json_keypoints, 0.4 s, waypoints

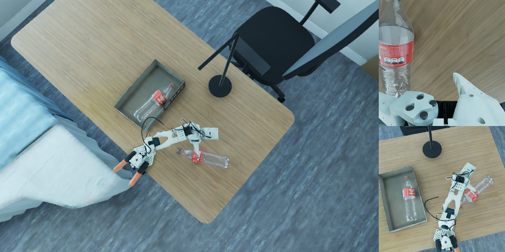R 214 -151 107, 26 -20 -94, 76 64 8, 91. Camera 40 -228 1191, 16 13 -98, 64 -77 1
{"arm": {"points": [182.5, -126.9, 220.2, 171.7, -186.4, 102.7, 256.3, -115.3, 111.2]}}

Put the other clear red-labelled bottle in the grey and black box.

{"arm": {"points": [159.2, -193.5, 198.1, 144.1, -263.8, 86.8, 243.9, -213.1, 98.1]}}
